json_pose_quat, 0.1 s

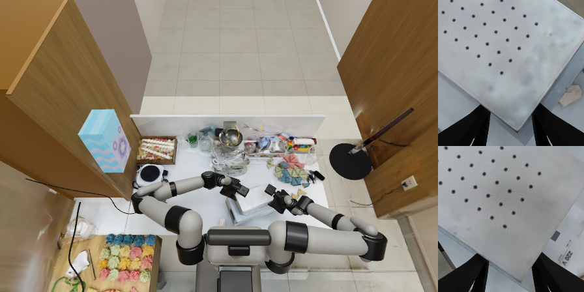R 253 -206 163, 27 41 -87, 83 -55 -1, 40. L 278 -27 170, -26 -43 -87, -85 53 -1, 39. Camera -111 47 1346, 50 2 -86, 1 -100 -1
{"right": {"position": [0.253, -0.206, 0.163], "rotation": [0.122, -0.852, -0.458, -0.221], "gripper": 0.040}, "left": {"position": [0.278, -0.027, 0.170], "rotation": [0.225, 0.467, -0.846, 0.128], "gripper": 0.039}}

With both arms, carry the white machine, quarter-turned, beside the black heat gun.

{"right": {"position": [0.257, -0.143, 0.180], "rotation": [0.173, -0.798, -0.532, -0.224], "gripper": 0.037}, "left": {"position": [0.266, -0.019, 0.187], "rotation": [0.219, 0.499, -0.822, 0.167], "gripper": 0.037}}
